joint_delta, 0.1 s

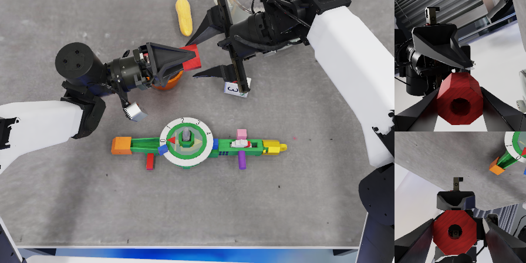R joints 24 115 116 -58 -47 99, 391 9 244, 2 81 -58, -88 -26 -40, 52. L joints -19 107 56 68 57 103, 393 18 246, 23 -96 14, 44 -3 -90, 40. Camera 4 -1 706, 46 0 -89, 3 -100 2

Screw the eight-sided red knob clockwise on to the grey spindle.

R500501504505499503501 L500500500500500500460
